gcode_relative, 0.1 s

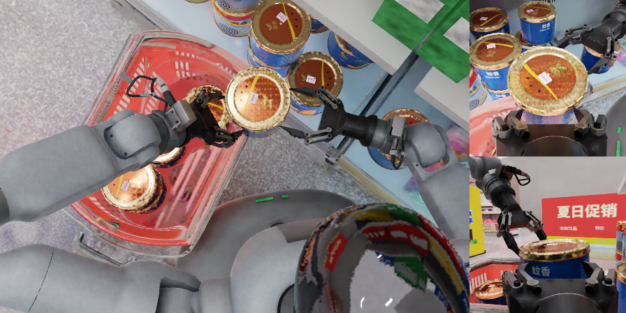R 365 -25 256, 38 92 -2, 92 -38 0, 83. L 364 87 252, 28 -61 -74, -91 -41 0, 82. Camera 101 113 1327, 16 -2 -99, -11 -99 0

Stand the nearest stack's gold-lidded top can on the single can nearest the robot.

T1 G91 G1 X-0.7 Y-19.6 Z-1.2 A0.7 B0.2 C-0.4 S78.5
T2 G91 G1 X0.1 Y-19.5 Z-0.3 A-1.5 B-0.7 C-0.4 S78.0
